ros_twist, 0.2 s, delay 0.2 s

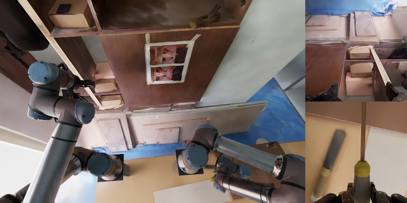R -107 -543 148, -7 25 -97, -96 -28 0, 32. L 377 324 868, 47 1 -88, 1 100 2, 87. Camera -101 -26 1489, 49 -2 -87, -7 -100 -2

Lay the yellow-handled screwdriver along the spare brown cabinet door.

right_twist: {linear: {x: -0.021, y: -0.120, z: -0.080}, angular: {x: -0.01, y: 0.00, z: -0.09}}
right_gripper: {position: 0.000}
left_twist: {linear: {x: 0.000, y: 0.000, z: 0.000}, angular: {x: 0.00, y: 0.00, z: 0.00}}
left_gripper: {position: 0.088}
